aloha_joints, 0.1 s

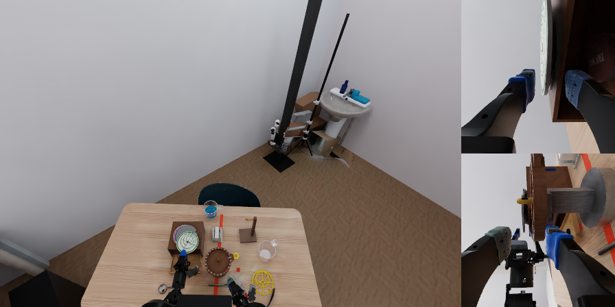R joints -31 7 -1 84 89 38 -17, 184 -69 124, 85 52 -7, -6 -4 -100, 35. L joints 11 -20 23 80 74 31 19, 297 162 135, 100 2 -3, -3 0 -100, 30. Camera -54 -70 1204, 71 1 -71, 2 -100 1
[0.185, -0.355, 0.404, 1.401, 1.286, 0.542, 0.332, 0.32, -0.536, 0.129, -0.010, 1.466, 1.561, 0.671, -0.296, 0.36]

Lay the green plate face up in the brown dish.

[0.180, -0.330, 0.412, 1.387, 1.323, 0.567, 0.350, 0.32, -0.536, 0.129, -0.010, 1.466, 1.561, 0.671, -0.296, 0.37]
